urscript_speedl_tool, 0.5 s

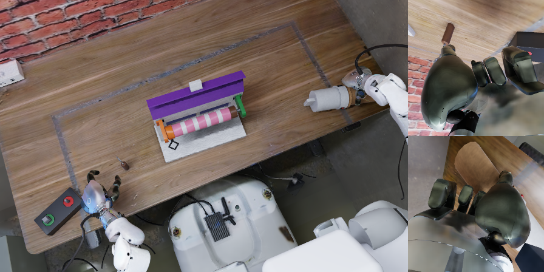R 571 1308 572, 15 97 -18, 19 -21 -96, 71, tips 36 -121 244, 36 -207 245, 32 -140 150, 53 -143 142, 67 -149 120. L -327 1262 247, 13 73 67, -98 -1 21, 57, tips -12 134 241, -12 203 239, 4 149 142, 22 153 132, 41 163 118. Camera 1357, 0 95 30, 100 0 0

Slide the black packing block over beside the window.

speedl(in_tool([0.000, 0.001, -0.001, 0.00, 0.00, 0.00]), a=5) # right
rq_move(182) # right
set_thumb([0.000, 0.000, 0.000]) # right
set_index([0.000, 0.000, 0.000]) # right
set_middle([0.000, 0.000, 0.000]) # right
set_ring([0.000, 0.000, 0.000]) # right
set_little([0.000, 0.000, 0.000]) # right
speedl(in_tool([0.015, 0.110, -0.035, 0.08, 0.16, 0.11]), a=5) # left
rq_move(50) # left
set_thumb([-0.005, -0.012, 0.001]) # left
set_index([-0.006, 0.016, 0.000]) # left
set_middle([0.000, 0.000, 0.000]) # left
set_ring([0.000, 0.000, 0.000]) # left
set_little([0.000, 0.000, 0.000]) # left
